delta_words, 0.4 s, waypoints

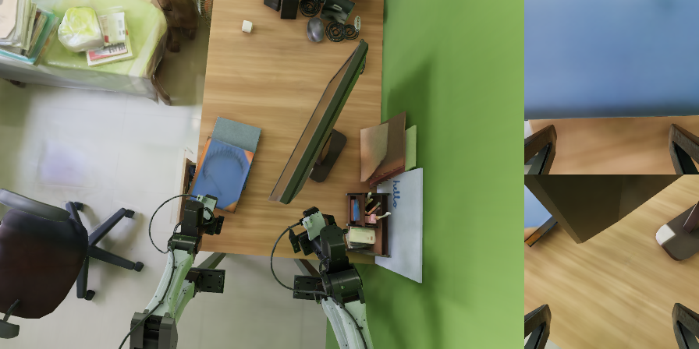R 134 918 -31, -31 77 55, 90 5 44, 97. L -194 1085 -2, 12 92 38, 96 -1 -30, 90. Camera 1111, 0 99 13, 100 0 0

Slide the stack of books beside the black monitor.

R left 13 up 12 away 10 tipaway 3 ccw 3 tipleft 3 open 1 L right 2 up 2 away 4 tipaway 2 ccw 1 open 1
